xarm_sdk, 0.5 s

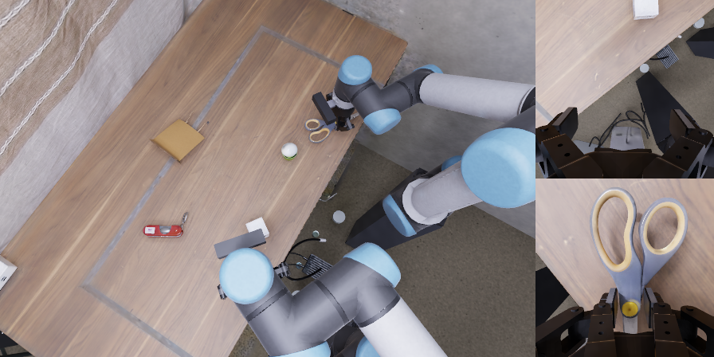R 364 -304 61, 0 0 -100, 83 -56 0, 25. L 325 245 307, -2 -1 -100, -65 -76 2, 85. Camera 288 256 1132, 15 -26 -95, -87 -50 0
right.set_servo_cartesian([364.5, -303.7, 60.9, -179.9, 0.3, 55.7])
right.set_gripper_position(248)
left.set_servo_cartesian([324.7, 244.5, 307.2, 179.0, 0.6, -40.9])
left.set_gripper_position(849)

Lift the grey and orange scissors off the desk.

right.set_servo_cartesian([386.2, -280.9, 81.5, -180.0, 0.3, 39.2])
right.set_gripper_position(0)
left.set_servo_cartesian([324.6, 244.6, 307.1, 179.0, 0.6, -40.9])
